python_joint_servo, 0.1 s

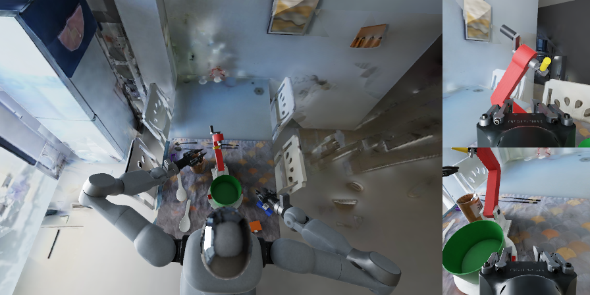R joints 30 -10 -106 138 79 -10 14, 363 -203 187, 68 43 -60, 39 -90 -20, 39. L joints -37 -32 121 -100 -90 -42 13, 555 122 258, 61 -78 -10, -78 -62 3, 31. Camera -87 26 1425, 50 -1 -87, 3 -100 2
right.servo_j([0.532, -0.166, -1.845, 2.412, 1.380, -0.177, 0.250])
right.gripper.move(0.039)
left.servo_j([-0.645, -0.551, 2.111, -1.741, -1.579, -0.725, 0.223])
left.gripper.move(0.031)

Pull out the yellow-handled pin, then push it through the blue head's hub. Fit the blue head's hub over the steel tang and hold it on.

right.servo_j([0.450, -0.336, -1.927, 2.346, 1.135, 0.055, 0.088])
right.gripper.move(0.040)
left.servo_j([-0.477, -0.518, 1.948, -1.706, -1.506, -0.806, 0.221])
left.gripper.move(0.032)
